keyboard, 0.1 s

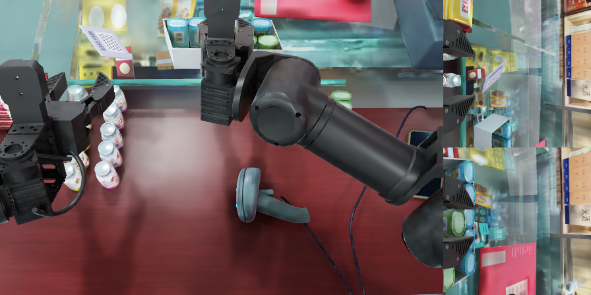R 23 669 504, 1 57 82, 100 1 -1, 39. L -212 638 367, -1 57 82, 100 0 1, 56. Camera 868, 2 93 37, 100 -2 0

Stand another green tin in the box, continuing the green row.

R> d1 f2 s1 x11
